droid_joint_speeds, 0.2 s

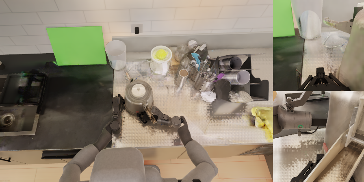R joints 22 33 -42 -65 33 -16 50, 458 -55 40, 31 93 -18, 95 -31 1, 0. L joints -24 14 53 -71 -35 -5 36, 610 68 46, 98 -8 -16, -8 -100 1, 0. Camera 4 -46 1222, 47 0 -88, -3 -100 -1

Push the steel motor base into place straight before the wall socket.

[-0.01, 0.00, -0.01, -0.02, 0.00, 0.02, 0.00, 1.00, 0.01, 0.02, -0.01, -0.01, 0.00, -0.01, 0.00, 1.00]
